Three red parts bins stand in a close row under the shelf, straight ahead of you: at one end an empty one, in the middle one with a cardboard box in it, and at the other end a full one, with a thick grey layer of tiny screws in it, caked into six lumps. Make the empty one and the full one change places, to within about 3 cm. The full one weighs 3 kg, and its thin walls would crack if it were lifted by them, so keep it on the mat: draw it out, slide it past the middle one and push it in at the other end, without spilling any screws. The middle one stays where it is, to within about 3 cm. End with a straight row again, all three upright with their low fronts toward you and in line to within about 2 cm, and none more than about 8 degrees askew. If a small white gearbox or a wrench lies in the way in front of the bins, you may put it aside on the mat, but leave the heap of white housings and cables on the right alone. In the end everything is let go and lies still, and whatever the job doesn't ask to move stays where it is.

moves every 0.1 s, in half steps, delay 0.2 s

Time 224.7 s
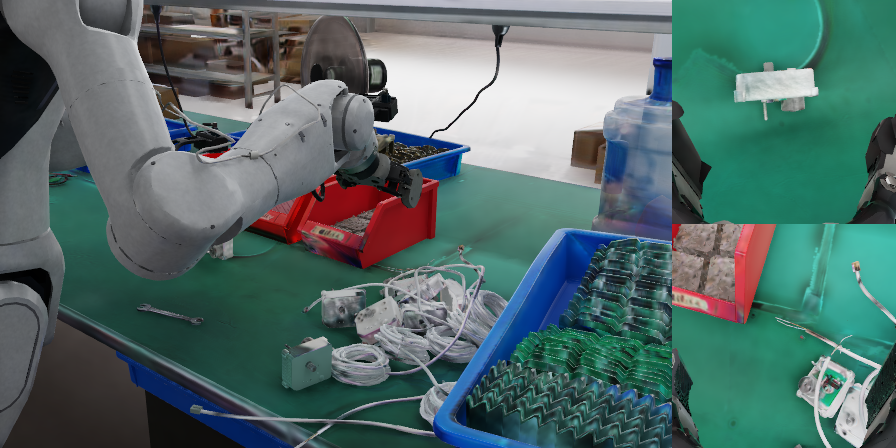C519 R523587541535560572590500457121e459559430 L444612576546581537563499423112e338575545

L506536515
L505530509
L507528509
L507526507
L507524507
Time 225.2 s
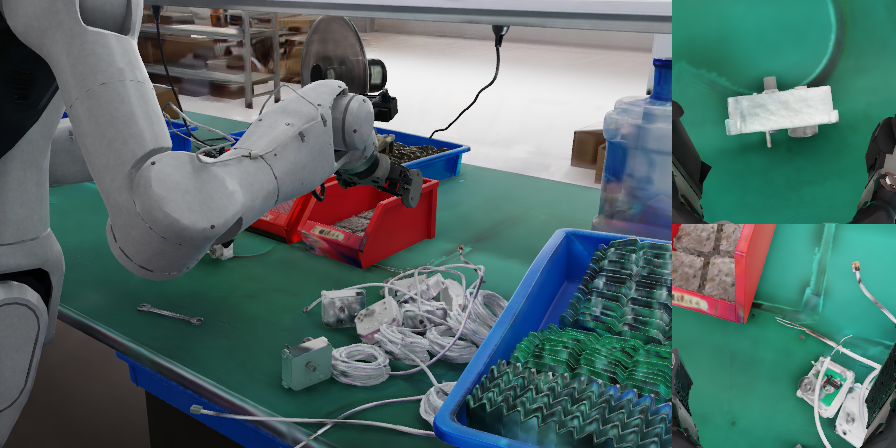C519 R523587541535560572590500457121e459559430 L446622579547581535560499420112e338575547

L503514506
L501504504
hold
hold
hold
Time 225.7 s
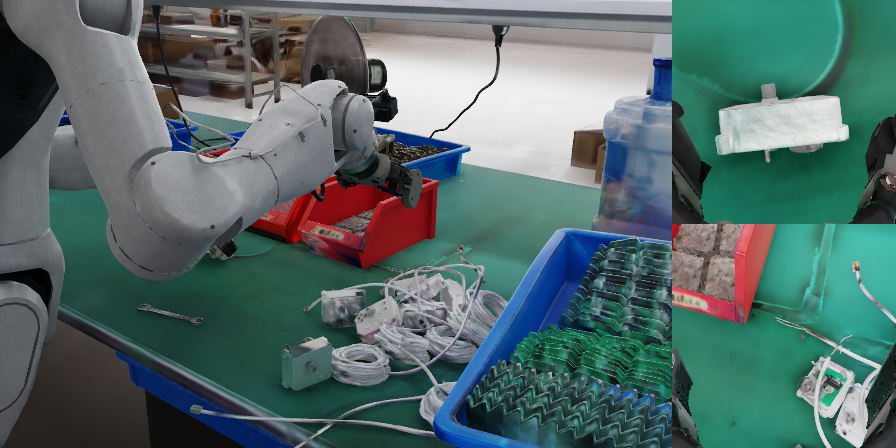C519 R523587541535560572590500457121e459559430 L447626580547581535560500420112e339575547

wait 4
L500500500500500500460
L500500500500500500460
L500500500500500500460
L500500500500500500460
L500500500500500500460
L500500500500500500460
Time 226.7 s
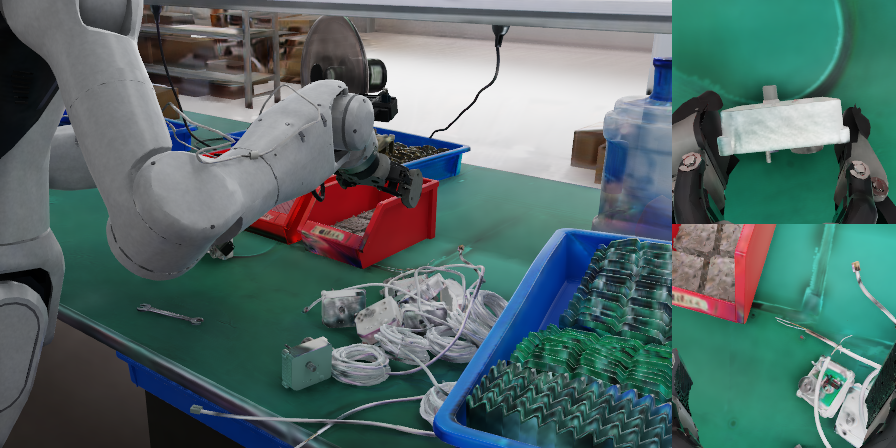C519 R523587541535560572590500457121e459559430 L447625580547581535560499420072e339575547

L500500500500500500460
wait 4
L500482500
L500464500
L502434502
L504420499
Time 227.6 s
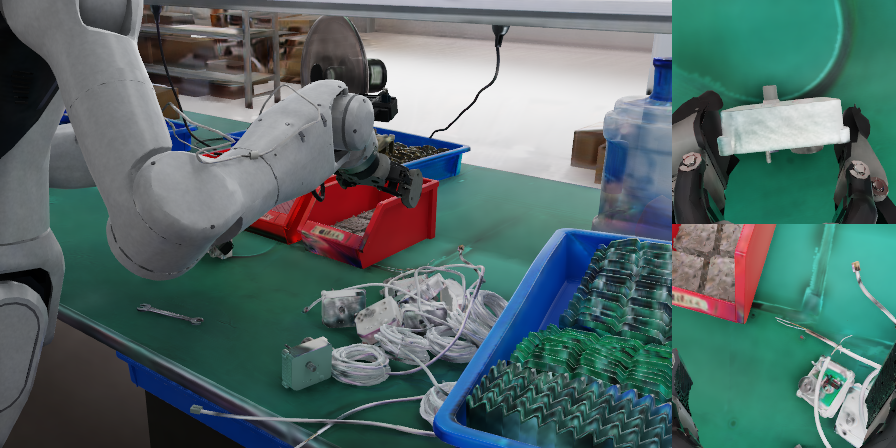C519 R523587541535560572590500457121e459559430 L447623580547581535561499420071e340574547

L506408501
L504406501
L496412533
L486422562502498498490
L472448607502494498490e502498530
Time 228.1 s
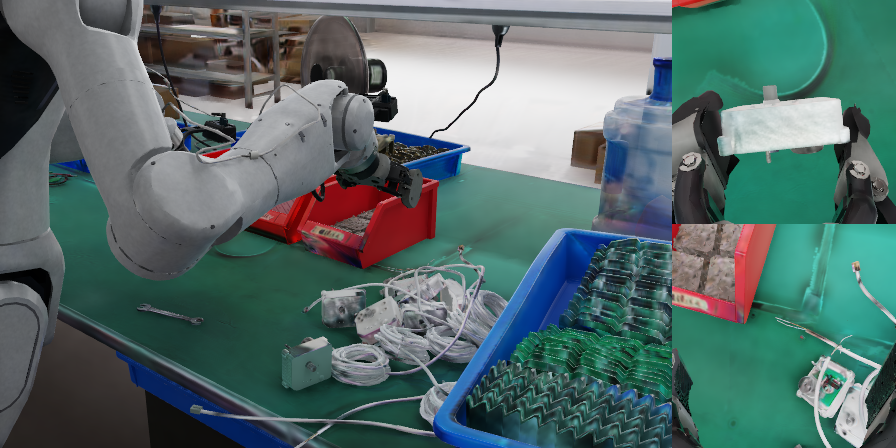C519 R523587541535560572590500457121e459559430 L446603581547582534560499420071e342574551

L466468624502494498490e496496533
L458480637502492500490
L458478637502492500490
L458480639502492500490
L458482637500494500490
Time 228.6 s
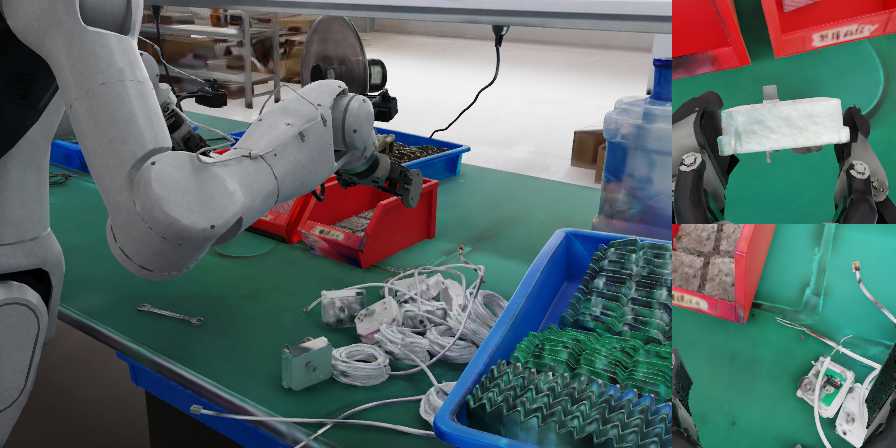C519 R523587541535560572590500457121e459559430 L438594610546581536563499422071e342573561

L458480637502494500490
L458478637502492502490
L457480635500492502490e492468578
L458480637500492500490e488462580
L456480639502494500490
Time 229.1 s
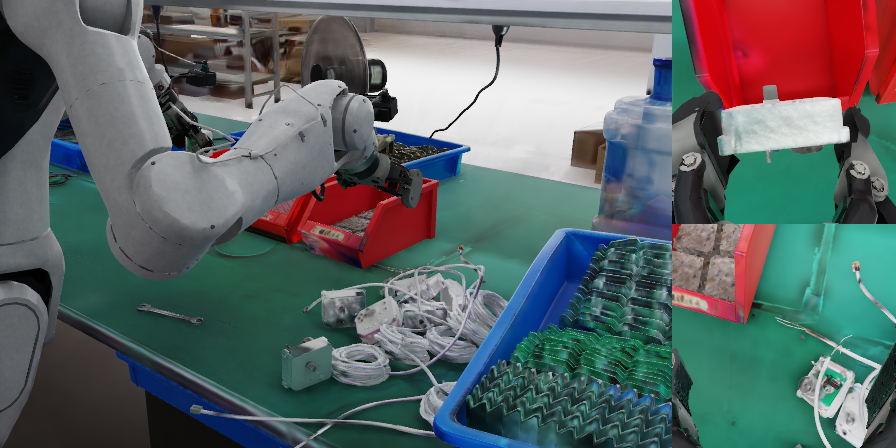C519 R523587541535560572590500457121e459559430 L429590642545581537566498425071e341568576

L457480635502494500490
L458486629502492502490
L462492622500494502490e500450564
L474522580e493466541
L480550547
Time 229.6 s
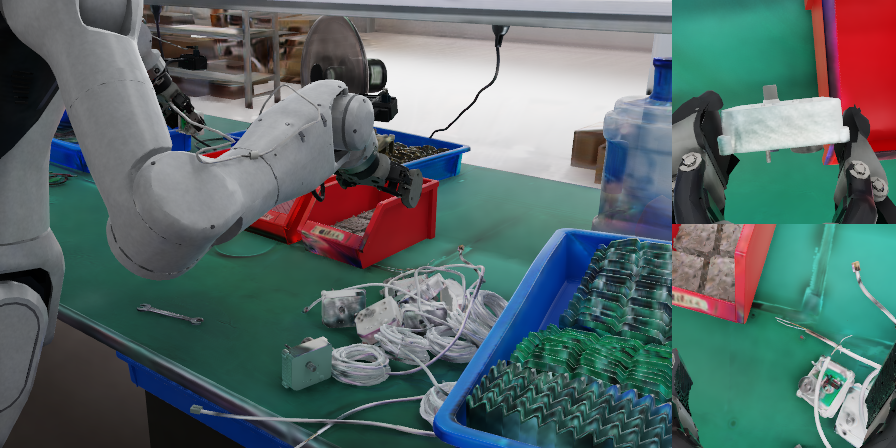C519 R523587541535560572590500457121e459559430 L420587672543581540569499427071e341560591

L495570509
L496568501
L497568494
L497568494
L497568494
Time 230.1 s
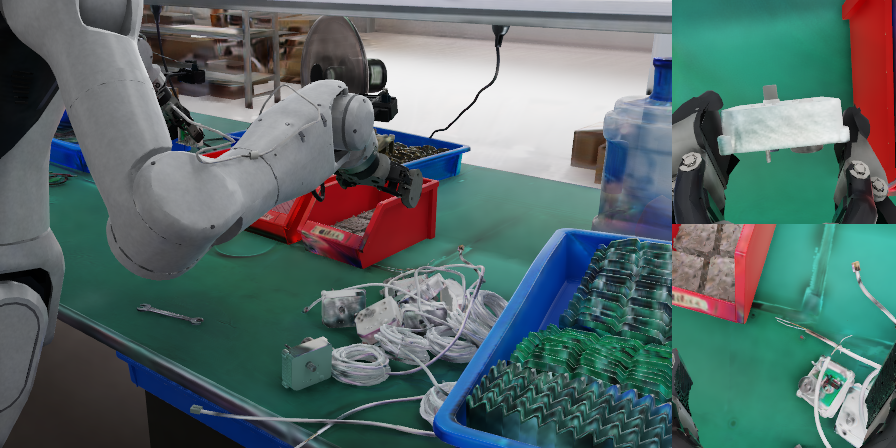C519 R523587541535560572590500457121e459559430 L417599681543580541570500428071e341557595

L499566494
L497566494
L497566494
L497568494
L497568494
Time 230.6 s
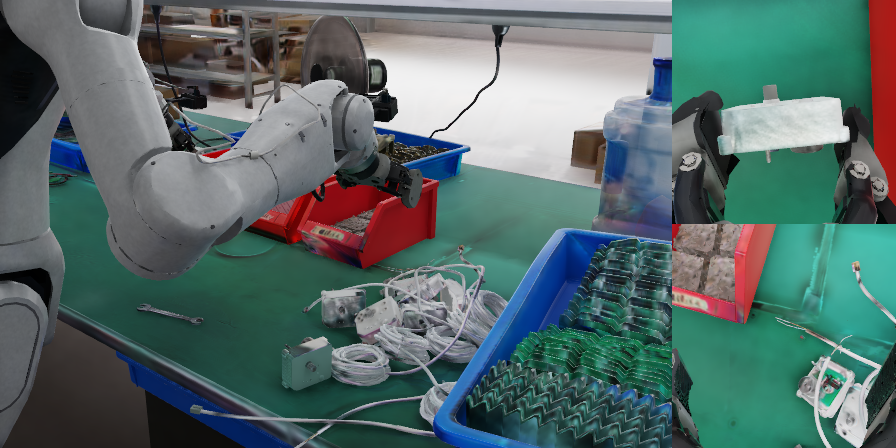C519 R523587541535560572590500457121e459559430 L417613681543580541570500428071e342558593

L499554494
L499542496
L502522498
L500510498
hold
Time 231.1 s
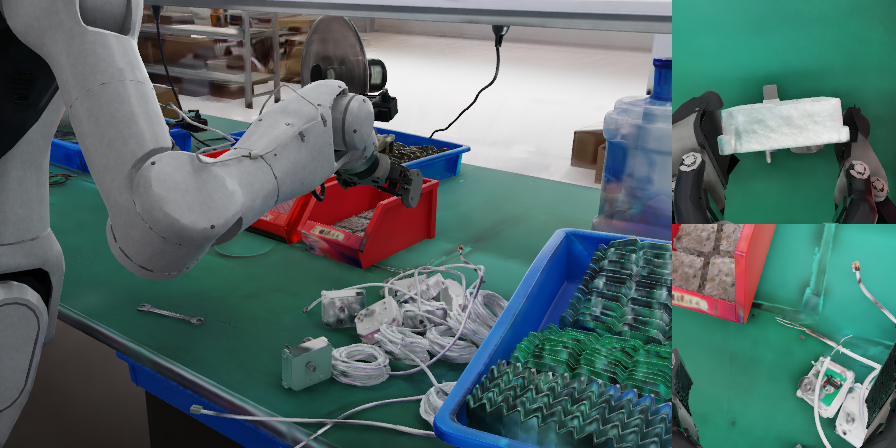C519 R523587541535560572590500457121e460559430 L417625680542581541570499428071e344559592

hold
hold
R502504518497502504460 L502502498500500500530
R504508534491504509460 L502502498500500500530
R509510565486506516460 L500502498500500500526
R514510587483508520460 L498502500500498500508
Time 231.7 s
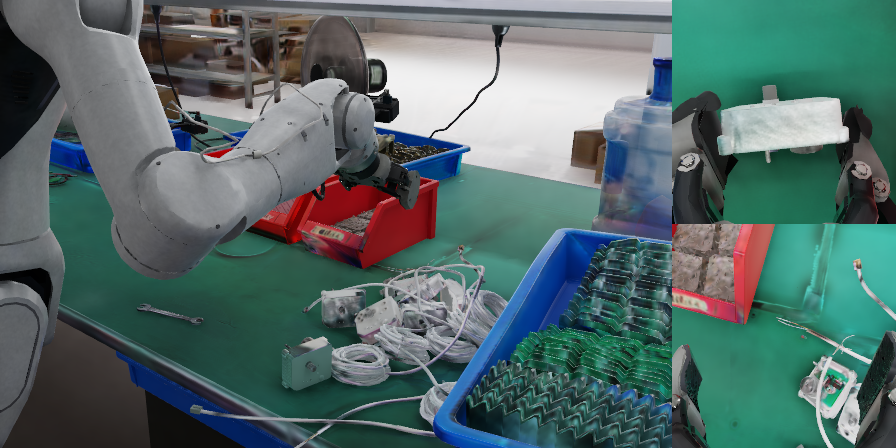C519 R523588544534564569589501455090e463560437 L417625680543581541570499428092e344558592

R517508611481510525463 L498486500
R519510625477512527477 L500470498
R515506617479510525491 L500444502
R516502603483510520500 L499428504
R513502569488508514500 L499418504
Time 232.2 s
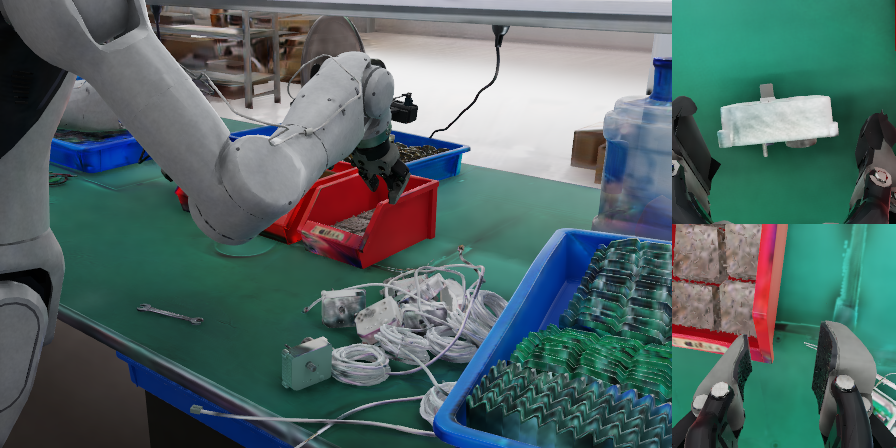C519 R526594565524581553584510446042e476561462 L417622680542581540570500428099e343559592

R507500550493504511500e524464559 L499416504
R505500522497502504500e521472521 L499416504
R507498505 L501412504
L511420474503498492500
L517432445502496486500
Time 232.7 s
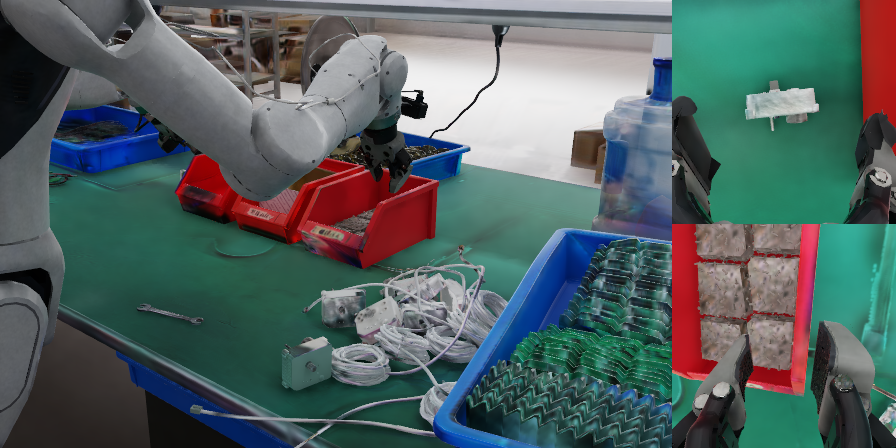C519 R528594578518587545580514441041e482554481 L417601679541582540570500428099e340559592

Re513486494 L520472411500496482500
Re515484492 L525494396499496478500
R504500497 L522508404500496482500
L514506422500496486500
L511504446501496490500e477516465
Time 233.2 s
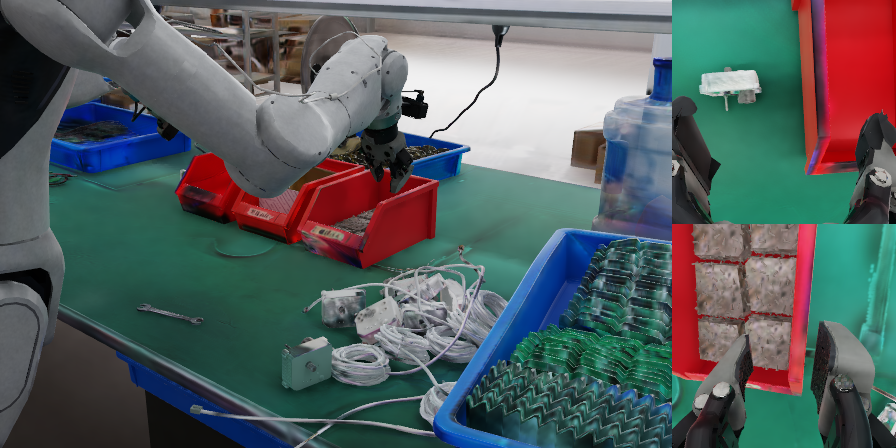C519 R528594578519587545580513441041e483552480 L422593660552574543572490432099e335565583

L509504459499498492500e481510476
Re511486494 L503502479
Re511488494 L499500492
hold
hold
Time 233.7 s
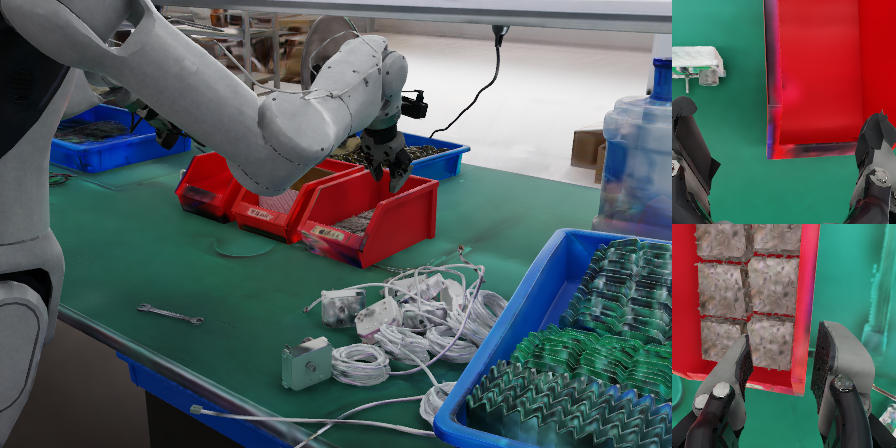C519 R528594578518587545580513441041e484552480 L424593652555571544573486433099e331569576

hold
hold
hold
hold
hold
R507516507500500500508 L507514509500500500460
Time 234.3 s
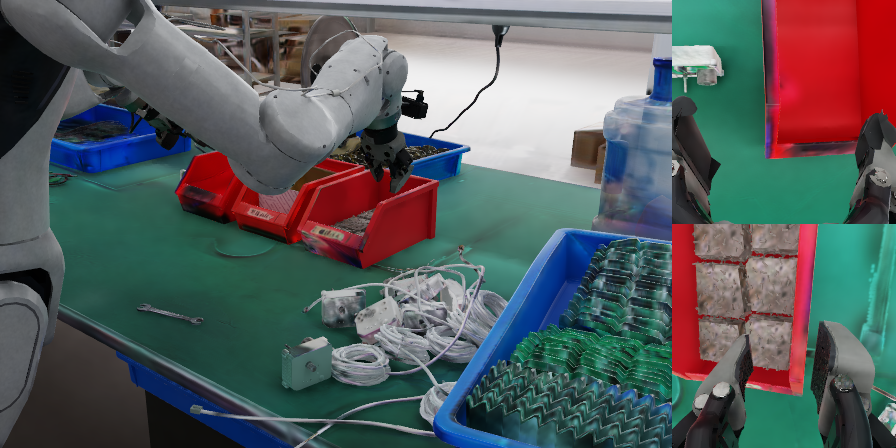C519 R528594578518587545580514441041e484551480 L424593652555571544573486433099e331569575

R516530514500500500508 L514530516500500500460
R517548518498500502505 L518548518500500502460
R517554518 L518556518500500502476
R512558515 L514560512498500502488
R508556511 L511558511
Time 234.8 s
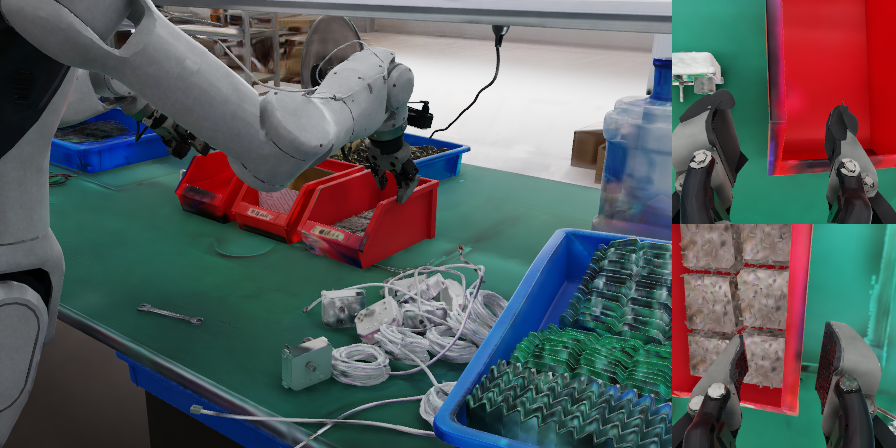C519 R532602581518587545580514441048e483551484 L427601656555571545573486433050e334569576

R505548507 L509548507
R503540506 L507538505
R501520504 L506520503
R498506502 L504508501
L504500501
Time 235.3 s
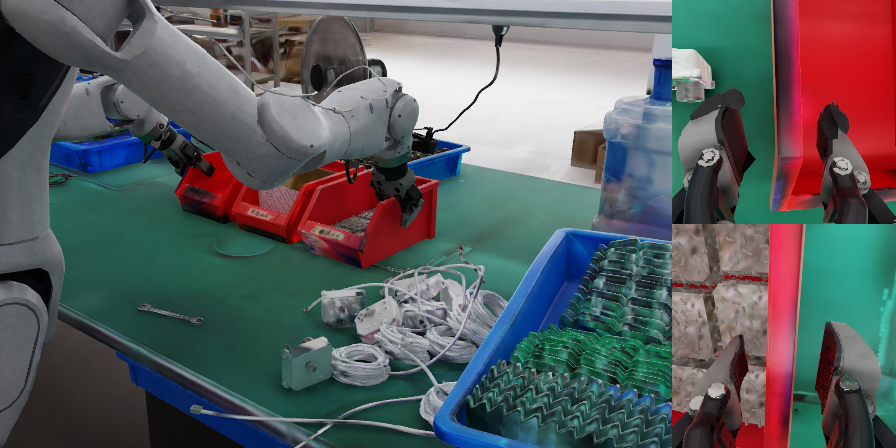C519 R533612583518588545579514441048e481552488 L428611658554571544573485433046e336569576

hold
hold
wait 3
R500500500500500500460 L500500500500498500460
R500500500500500500460 L500500500500498500460
R500500500500500500465 L500500498500500500466
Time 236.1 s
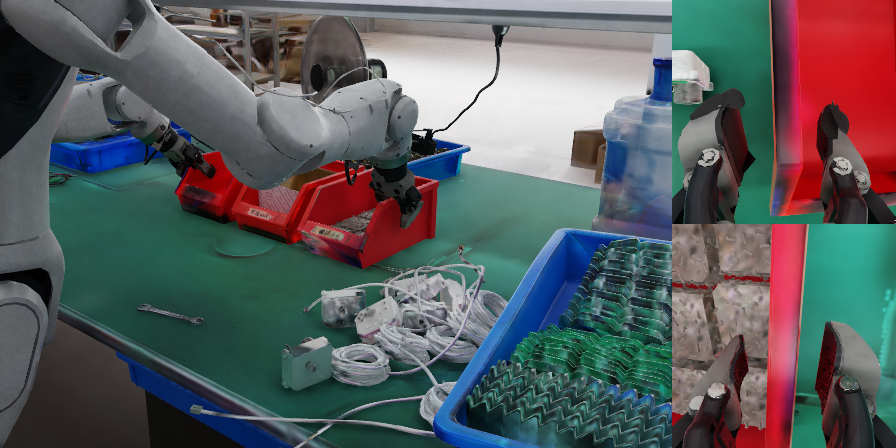C519 R533613583518588545580514441036e481552488 L429612658554571544573486433034e337569576

R500500500500500500484 L500500500500500500485
R498500500500500500495 L500500500500500500492
R498500500500500500495 L500500500500500500493
R498500502500500500495 L500500500500500500493
hold
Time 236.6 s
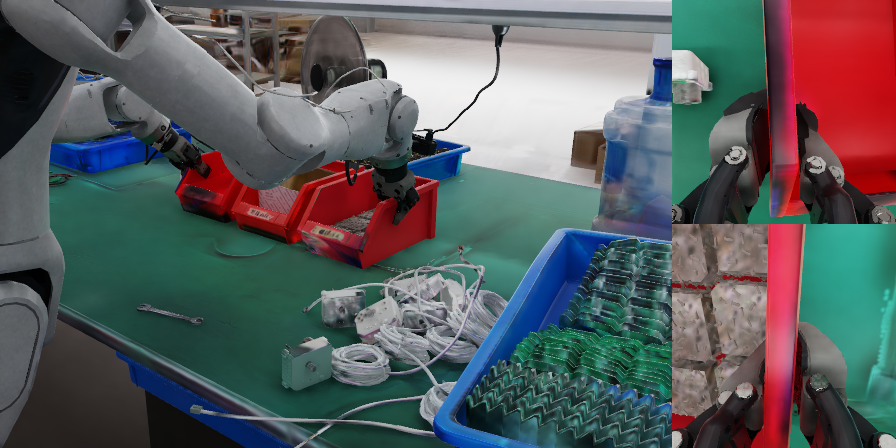C519 R534613583518588545579514441006e481552488 L429612658554571544573486433008e337569576

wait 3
R496498499502498500495
R493496495502496500495
R493494493
R491492493501494504495
R491490495501494504495
R494488497
R496488501
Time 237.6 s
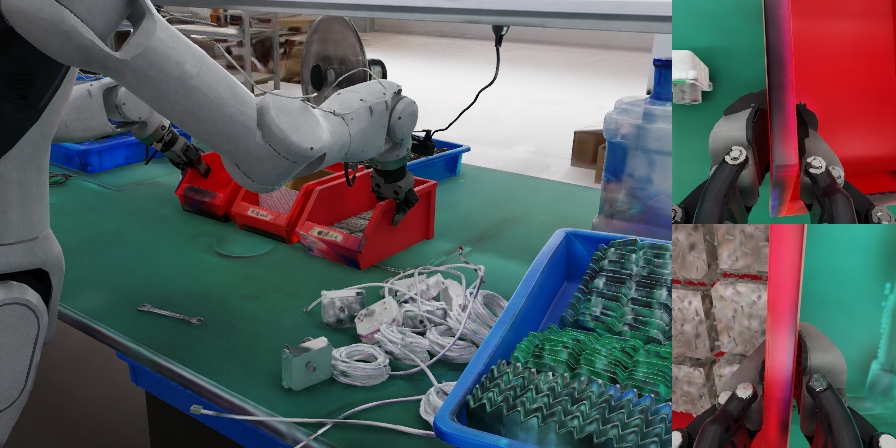C519 R532613582517588545580514442007e481553486 L429612658554571544573486433008e337569576

R498488502
R499488504
R499488504
R501490504
R501490506
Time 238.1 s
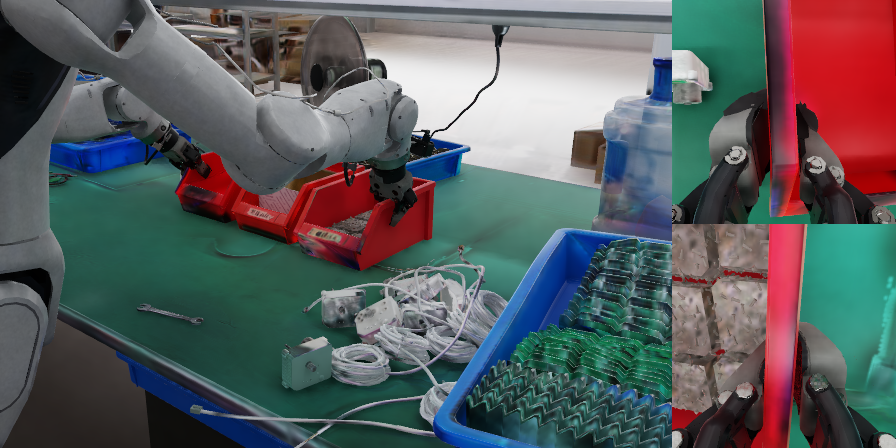C519 R532613581516588545581514443006e481553485 L429612658554571544573486433008e337569576

R501488506
R501488506
R501488506
R501488506
R501488506
R501488506
R501488506
R498488502
R496488499
R491490495
R489490493
R485488490
R482488488
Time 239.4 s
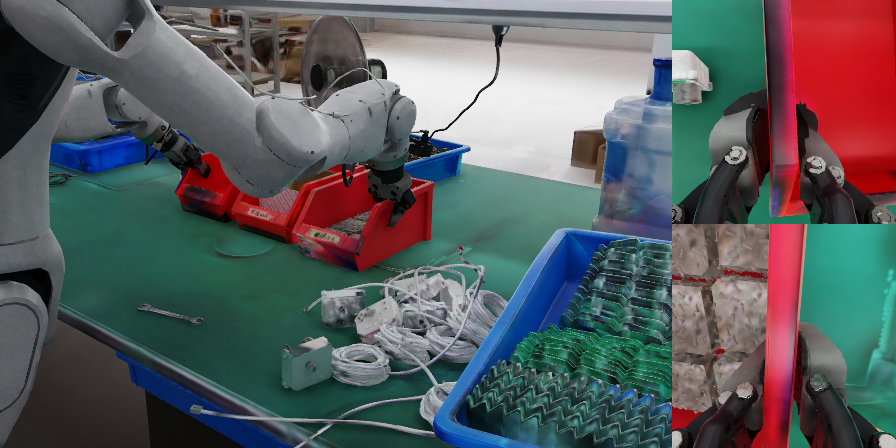C519 R531613579516588545581514443006e481554483 L429612658554571544573486433008e337569576

R480490486
R480488486
R478488485
R478488485
R478488487
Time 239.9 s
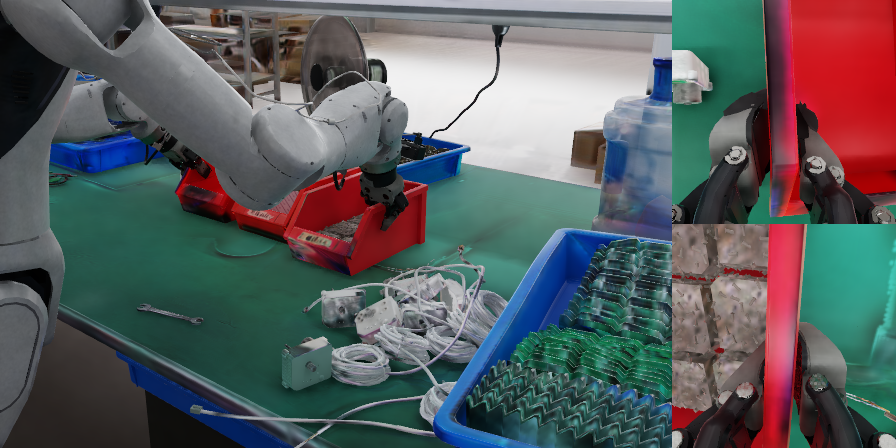C519 R527613574516588544581514443006e481556477 L429612658554571544573486433008e337569576

R480488486
R480488486
R480488485
R480486485
R478486485
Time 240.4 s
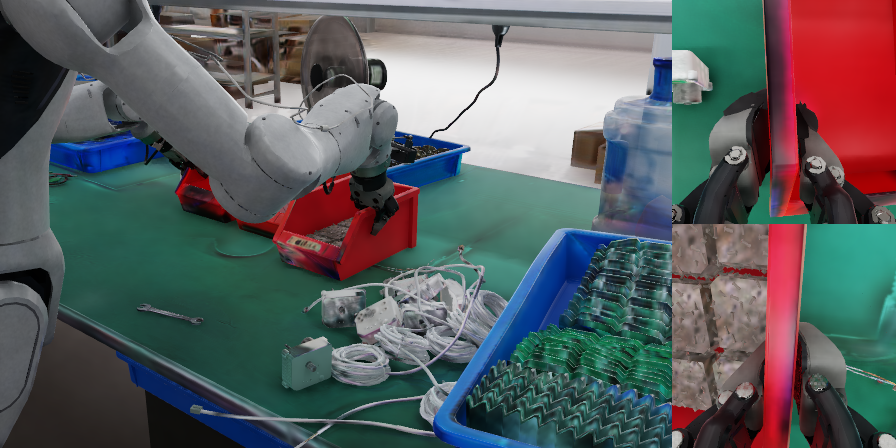C519 R522613569516588544581514443006e480557469 L429612658554571544573486433008e337569576

R480486485
R480486486
R480486486 L500486500
R480486485 L500474500
R480486485 L500460502
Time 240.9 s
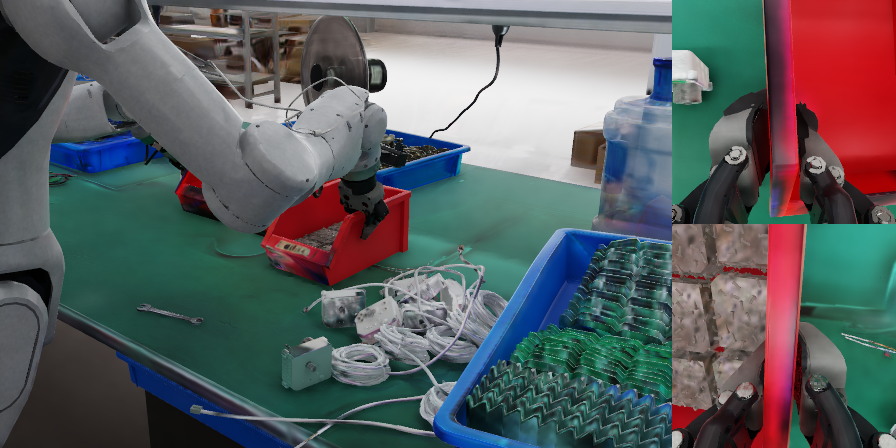C519 R517613563516588544581514443006e479558462 L429612657554572544573486433008e337569576

R480486486 L503450504
R480486486 L501432506
R480486486 L501420504
R487486494 L503442506
R489486495 L503442506
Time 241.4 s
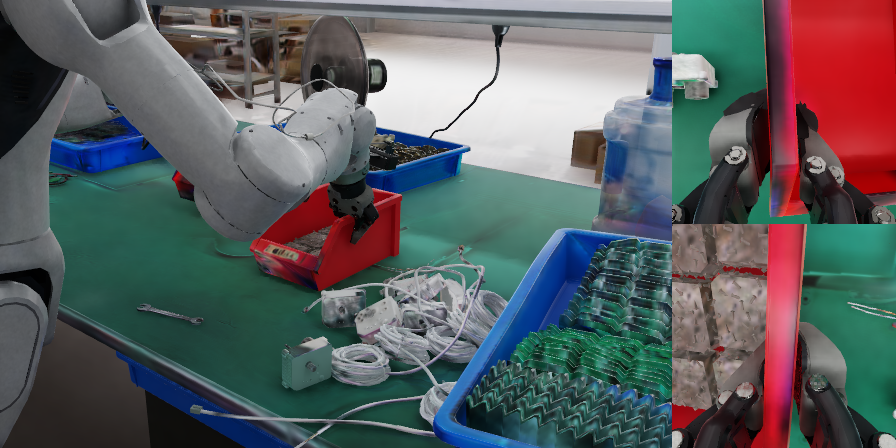C519 R512613558516588544581514443006e478558456 L428600657553573543573486433008e336568578

R487486492 L498434500
R487486494 L501432506
R487486494 L503432506
R485486492 L500428502
R487486494 L503432504
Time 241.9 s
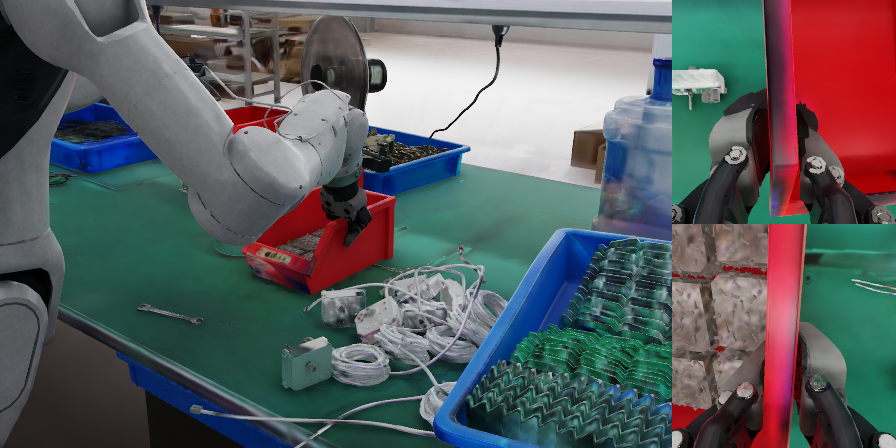C519 R510613555516588544581514443006e477557452 L428588656553573543573486433008e337566581

R487486494 L517438492
R485486490 L529442476e509484525
R487486494 L533446477e506482527
R487486494 L538468471
R485486494 L547486461
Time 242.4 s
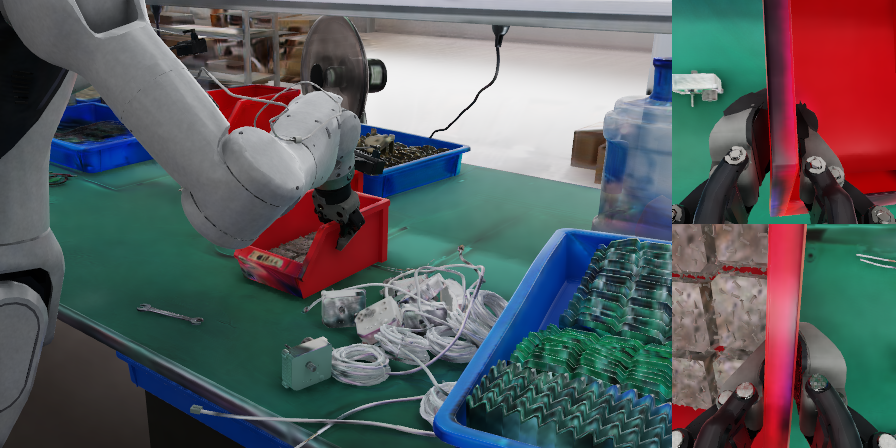C519 R506613551516588544581514443006e476557447 L432574653554572544573486434008e340564585

R485486494 L554490454
R487486494 L554490454e521494505
R485486492 L556494454499502496493e521492507
R487486494 L553496459
R487486494 L553496459
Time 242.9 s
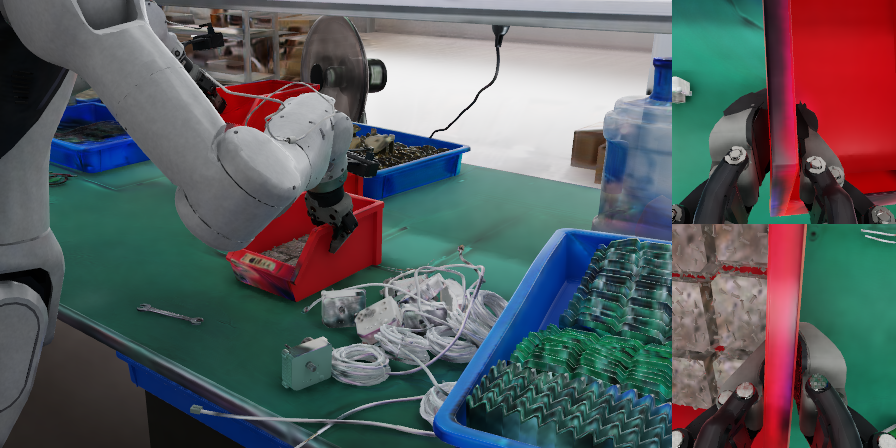C519 R503613548516588544581514443006e475556444 L444573643554572544573485433008e346562586

R485486492 L558494454
R485486494 L554494454
R487486494 L554494454e533488506
R485486492 L557494456e535484505
R487486492 L555494458
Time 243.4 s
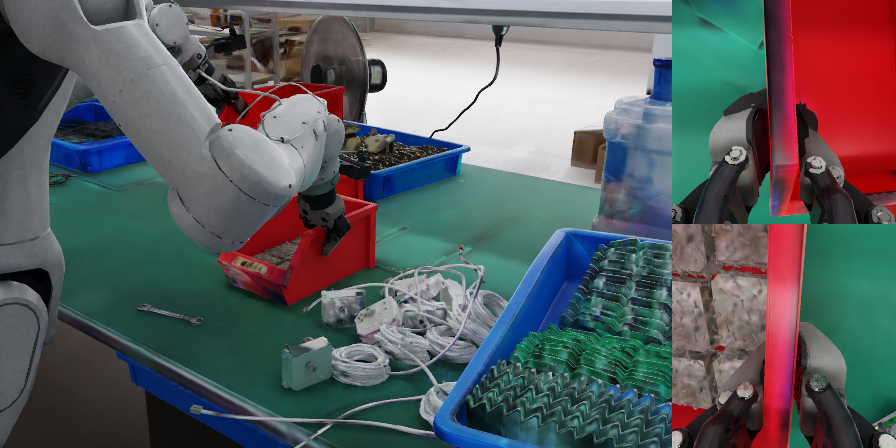C519 R501613545516588544581514443006e474554440 L455573633555572543573484433008e353561585

R487486494 L553494457
R487484494 L556494454
R487484494 L555494456
R485486494 L555494458
R485486494 L557494456500502498493
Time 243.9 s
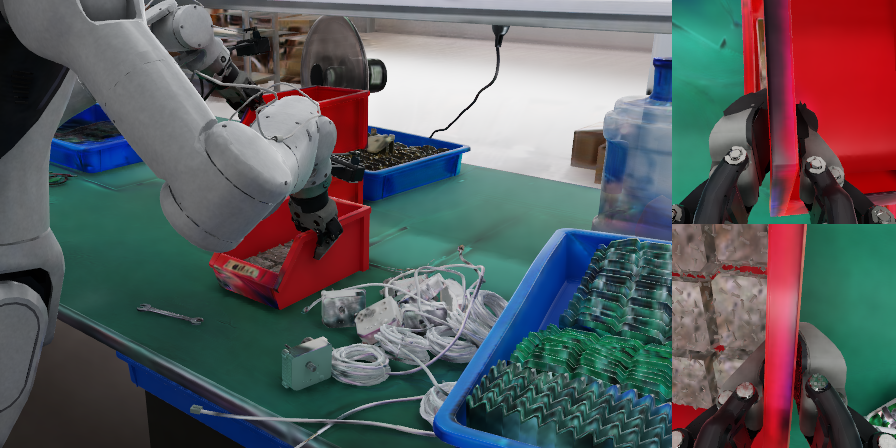C519 R497613541515588544581515443006e473553436 L468573622555572543573484433008e363559583

R487486494 L555492456
R487486494 L553494459
R485484494 L555494456
R487484494 L553494455
R485486494e490496483 L553492459e544484464
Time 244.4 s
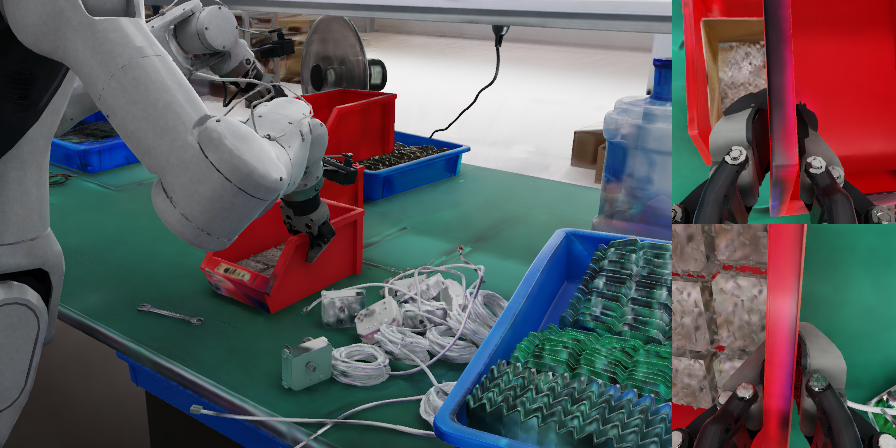C519 R494613537515588544581515443006e472551432 L483573610556572542572484433008e374555577

R487486496506496499495e488496483 L550494463e540484464
R488484498506496499495 L544494464
R492484501 L526494480
R492486499 L522494483
R492486499 L522494485
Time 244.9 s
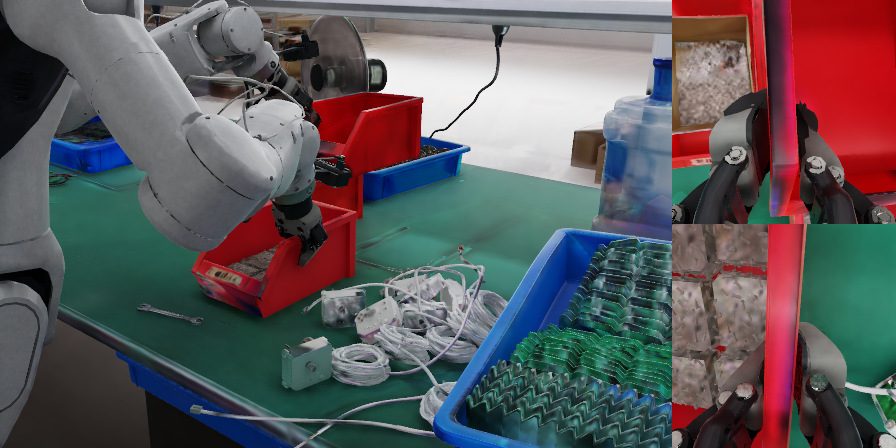C519 R491613534515588545581515444006e470549428 L492573602556572542572484432008e383551571

R492486499 L524494483
R492486501 L520494485
R494486501 L517494488
R495486505 L511494492
R495486505 L509494493
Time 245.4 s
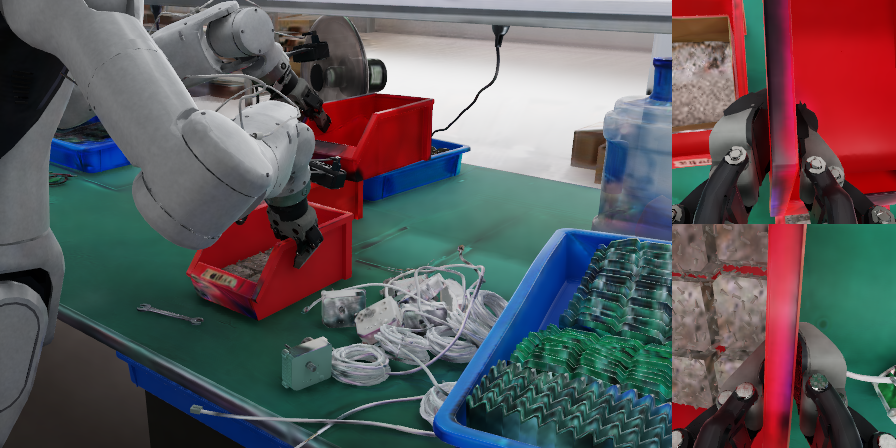C519 R490613532515588545581515444006e469548426 L497573598556572542572484432008e386549568

R494486503 L511494492e505492505
R494486503 L515494490500502498493e507490505
R494486503 L511492494
R497486506 L506494497
R497486508 L506494497
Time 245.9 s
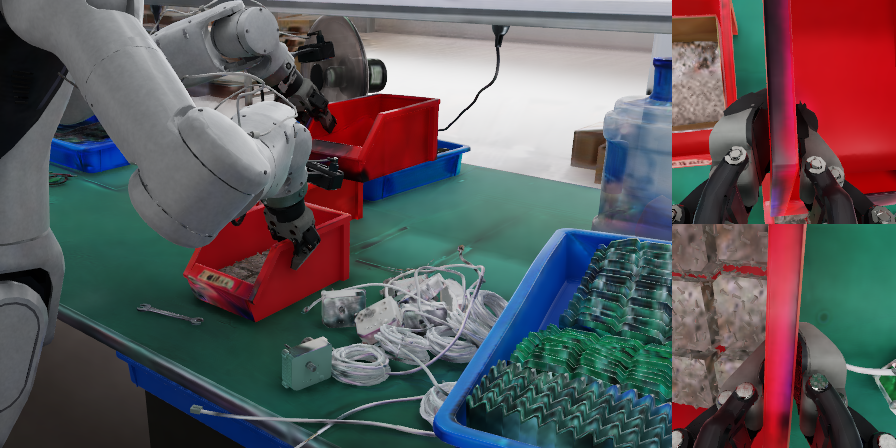C519 R489613531515588545581515444006e469547425 L499573596556572542572484432008e388547568

R499486508 L504494499
R499486508 L504494499
R499486508 L504494497
R499486510 L502494498
R499486510 L502496500
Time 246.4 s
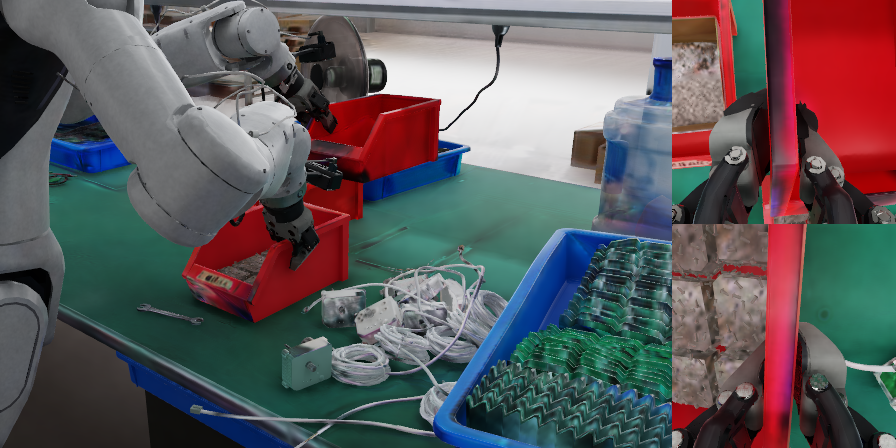C519 R488613530515588545581515444006e468547425 L500572596556571542571484432008e388547568

R501488510
R501488510
R503488510
R503488510
R503490508
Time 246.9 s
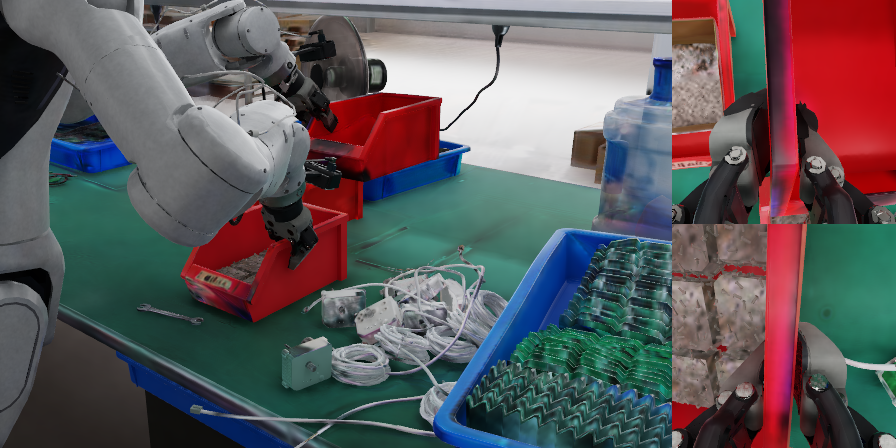C519 R488613530514588545581516444007e468547425 L500572596556571542571483432008e388547568

R505490507
R505490507
R505490509
R505490507
R505490507
R505490507
R505492507
R505492507
R505492507
R505492507
R505494505
R505494505
R505494505
R505494505
R504494503
R504494503
R504496503
R506496503
R506496503
R506496503
R504496503
R504496501
R504496501
R504496501
R504498501
R504498501
R504498501
R504498501
R502498500500502498540 L500516500
R498500498500502498540 L500530500
R493490493499500496540 L498562498
R498480486499500494520 L498580498
R497464478501502490508 L496596497
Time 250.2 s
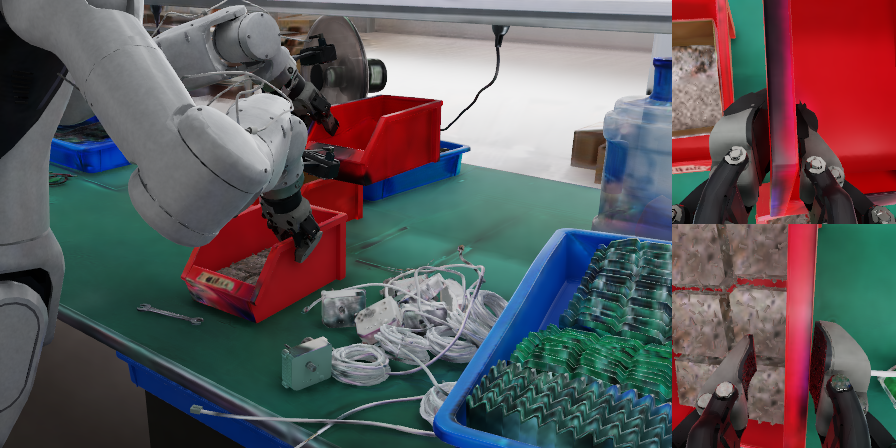C519 R488607534517585550582516445049e469546424 L501576596557570543571483432008e388548566

R497446478502502488500 L496598497
R523440479508500481500 L496598497
R556442479513502474500 L496594499
R572466476511504474500 L496580497e502500498
R575486476507504479500 L496566497e503496504
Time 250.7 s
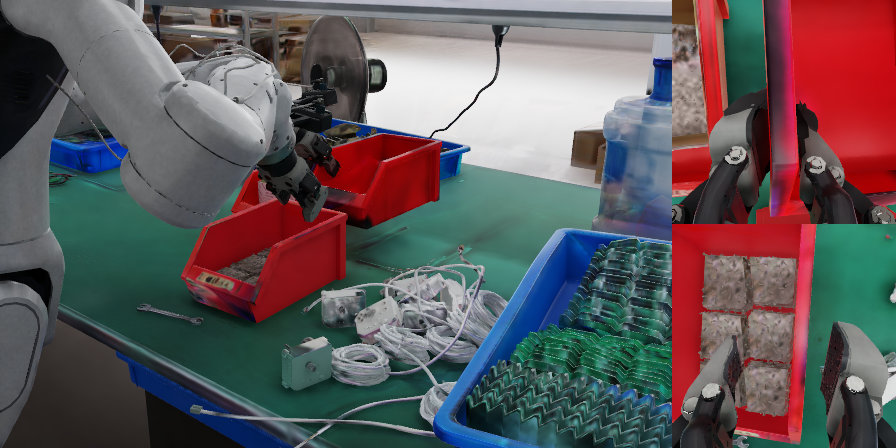C519 R492589535529575560585509448056e468540419 L501596597557570542571483432008e386551562

R561504476502504488500 L496546503
R545514478499506492500 L498536502
R523524479496504499500 L499530496
R510530481492504503500 L498528498
R504534481493504505500 L498516500
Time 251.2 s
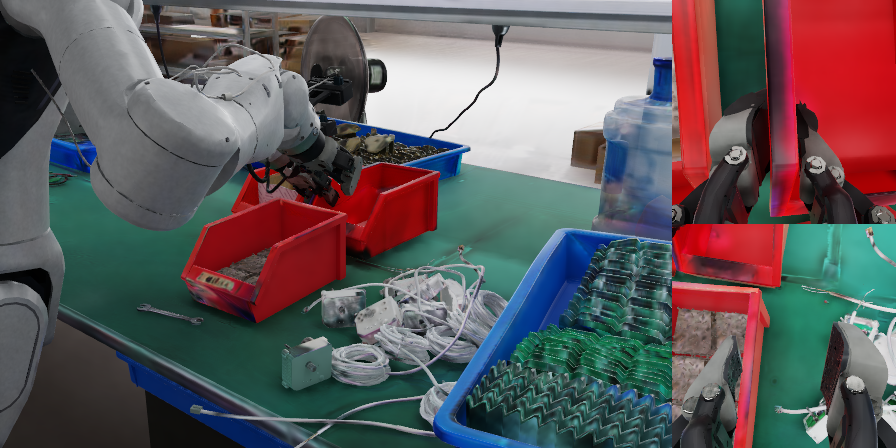C519 R505579534541561568586500448056e463539415 L501609596557571542571483432008e387550561

R502534482493504505500 L496508503
R502534482491504505500 L497504504
R502534482491504505500 L497504504
R500522488494502503500 L497504504
R501514492 L496504503
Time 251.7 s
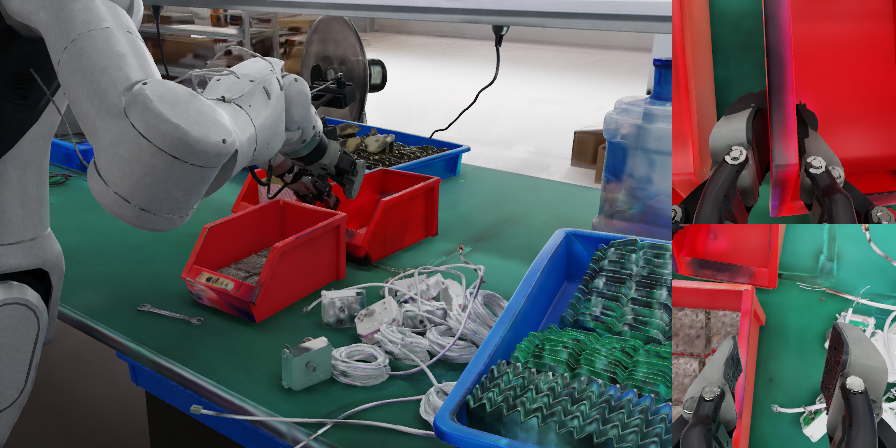C519 R506581533541563566585500447056e462539414 L501612596557571542571483432008e388550560

R499508496 L496504503
R500504498 L496504503
L496504503
L496504503
L496504503
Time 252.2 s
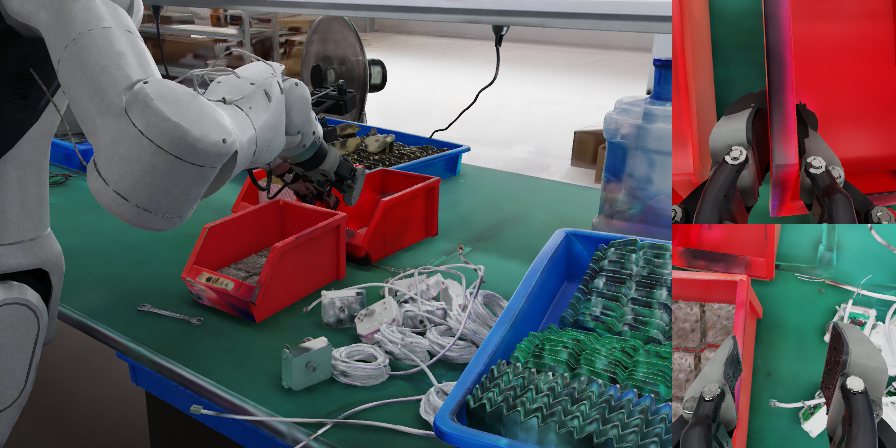C519 R506583532541564565585500447056e462539414 L501612596557571542571483432008e388550560

L498502502
L498502502
L496504503500498500521
L496504503500498500521
L496504503500500500517
L494506503500500502505
L494506503
L494506503
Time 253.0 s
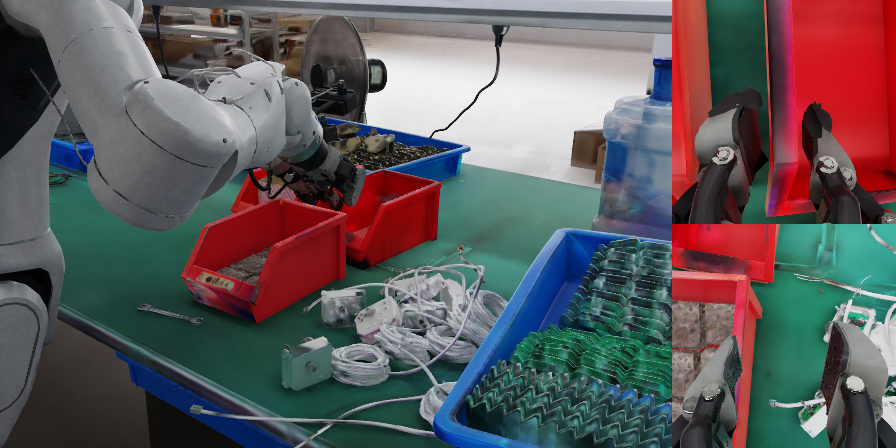C519 R506583532541564565584500447056e462539414 L501611595558570542571482432026e387550560

L494506503
L494506503
L494506503
L490492499503500504500
L485478494507502505500
L486456486511506507500
L488442473511508507500
L490432469513510504500
L489432465513512504500e486504532
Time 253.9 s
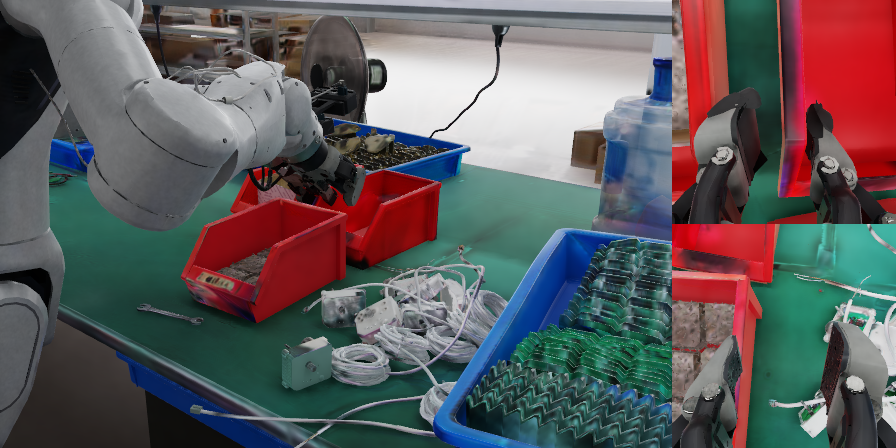C519 R506583532541564565584500447056e462539414 L498606595554571545571490430027e385553562

L477438449511512505500e476510531
L468438438510514503500
L448460414506514499500
L433484404504512497500
L424504397500510498500e435554468
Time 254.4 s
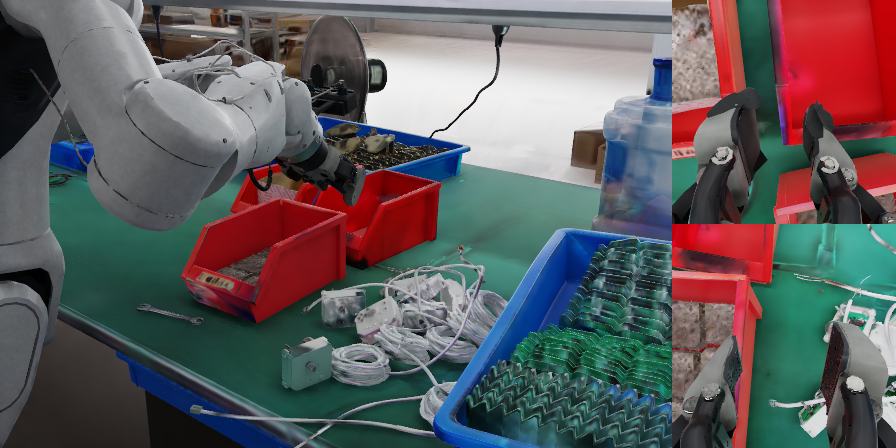C519 R506583532541564565584500447056e462539414 L490591587554569548566500425027e378556568

L424510401498508498500e435556448
L432518410492504501500
L444512427
L463504446e463526452
L474504457e466526440
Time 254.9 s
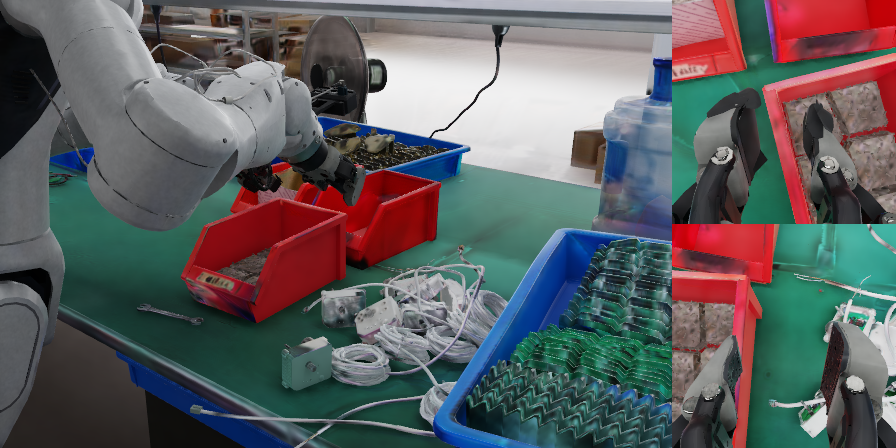C519 R506583532541564565584500447056e462539414 L472592568556568547564500423027e365566564

L486506470
L496500482
L501496492
L503496492
L503496490
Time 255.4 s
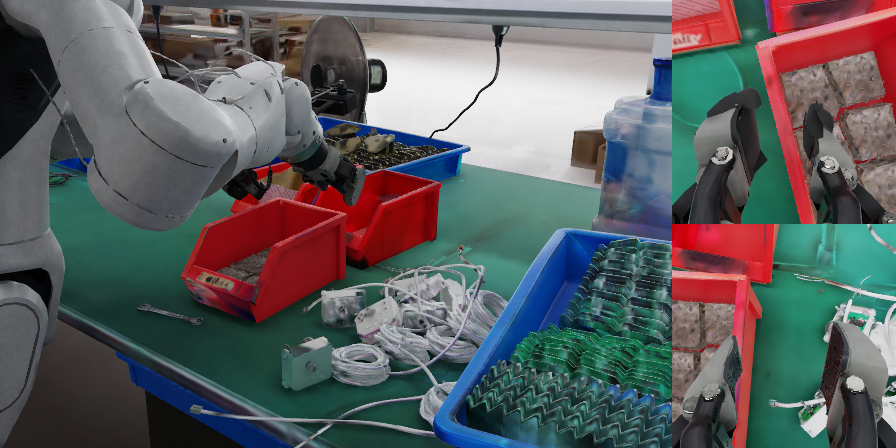C519 R506583532541564565584500447056e462539414 L468593562557568546563500423027e360570557

L501496490
L501498492
L501498494
L501500496
hold
hold
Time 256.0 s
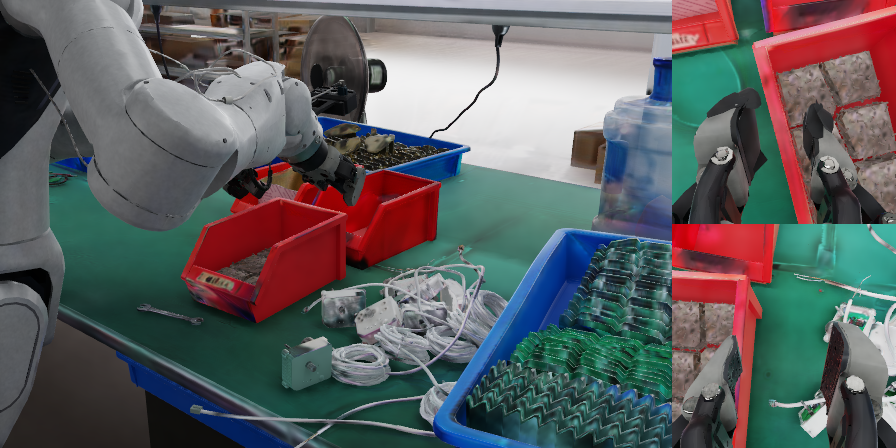C519 R506583532541564565584500447056e462539414 L468593562557568546563499422027e360570557

hold
L494518497495500507512
L487534494490498513512
L487550496486496518508e500504456
L490558497483496520500e504502455
L490566497481494521500
